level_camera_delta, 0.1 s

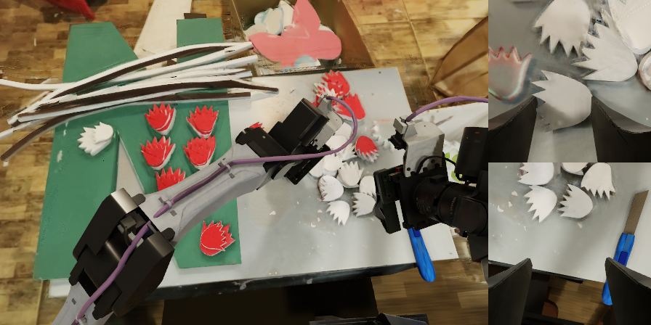R 263 563 143, -16 87 47, 95 1 31, 66. L 110 687 273, 42 82 39, 67 2 -75, 47. Camera 700, 0 93 37, 100 0 0

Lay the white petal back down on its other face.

R500500500500500500500 L498504499500499501493
